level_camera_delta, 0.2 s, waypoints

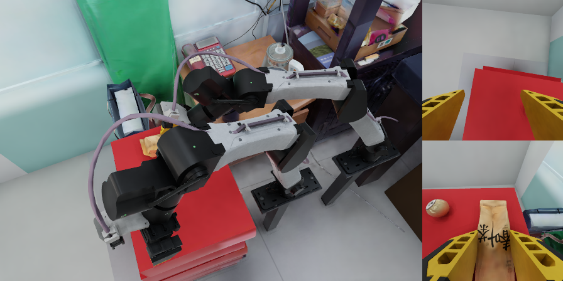R -134 636 376, -80 55 -26, -32 -1 95, 44. L -154 589 141, -42 88 -24, -50 0 87, 90. Camera 916, -3 86 51, 100 4 0

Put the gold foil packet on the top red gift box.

R499505494499498499497 L500500500500500500501
